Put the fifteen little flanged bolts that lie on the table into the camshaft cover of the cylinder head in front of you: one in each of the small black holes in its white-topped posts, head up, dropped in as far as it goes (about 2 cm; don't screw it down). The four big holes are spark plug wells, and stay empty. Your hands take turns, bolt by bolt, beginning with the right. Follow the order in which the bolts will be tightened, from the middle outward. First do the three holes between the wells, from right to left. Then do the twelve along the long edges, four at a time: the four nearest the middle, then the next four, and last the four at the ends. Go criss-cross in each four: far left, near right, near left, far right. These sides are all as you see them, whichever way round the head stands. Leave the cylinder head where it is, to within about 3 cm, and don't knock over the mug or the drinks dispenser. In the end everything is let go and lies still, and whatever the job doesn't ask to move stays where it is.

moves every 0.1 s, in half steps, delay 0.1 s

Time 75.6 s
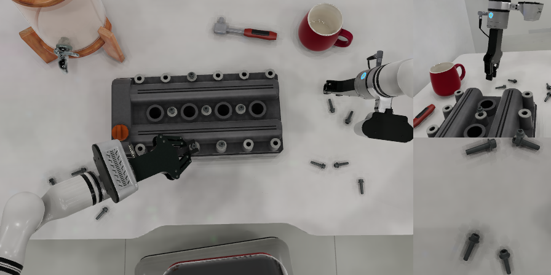C579 R570734325485596523401484504022e604630263 L495713290579542545542517411011e420661203

R498510502518472480500 L504510504487472473490
R502510502516474480500 L502506504490472475490
R498508500513478487500 L500508504492478481490
R498508500509486491500 L500508504493486487490
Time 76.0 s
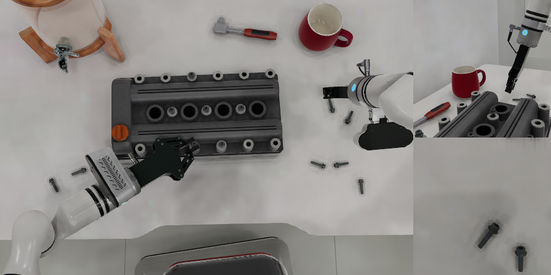C579 R571736325493594533401498485022e604630262 L495715291576533556558503419011e427665197

R496506498504494496500 L500504502495494492490
R494504499
R496502498
hold
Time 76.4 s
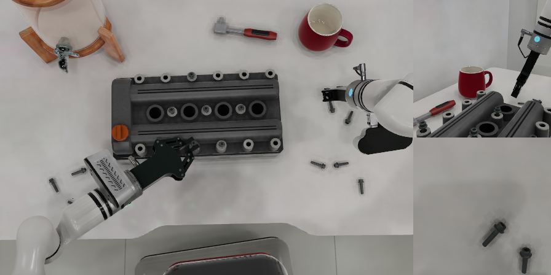C579 R571737325494594534402500482022e605631262 L495715291575532557561500420011e429665196

hold
R499504488 L500500498
R500508480 L500502498
R504512474 L500504498
R506512477
